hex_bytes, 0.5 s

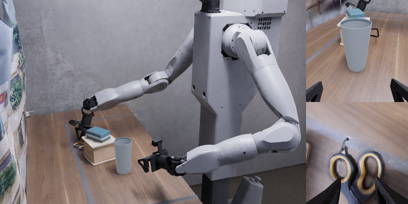R -419 892 1802, -24 90 -36, -71 8 70, 48. L -27 784 1390, -65 22 72, 74 0 67, 89. Base. Head 0 55. Camera 936, 0 34 94, 100 0 0

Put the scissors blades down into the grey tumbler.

7F77E994F7CE7CE84372B7FC8007FF80080080000B800800800800800
